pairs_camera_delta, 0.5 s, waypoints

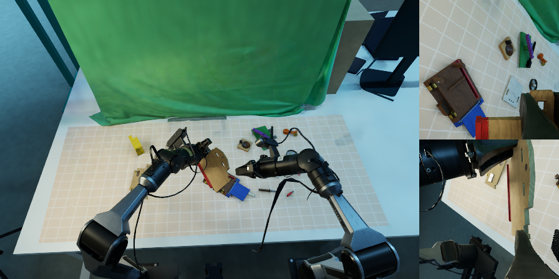R 104 102 831, -78 19 59, 62 12 78, 27. L -18 44 924, 45 -7 89, 66 -65 -38, 20. Camera 1027, -2 -56 -83

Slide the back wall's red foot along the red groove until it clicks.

R: position x=-4 y=+2 z=+2 rotation rx=-0.3 ry=-0.7 rz=-0.7 grip=-1 | L: position x=+6 y=+3 z=-7 rotation rx=-0.5 ry=+1.7 rz=-3.0 grip=-20
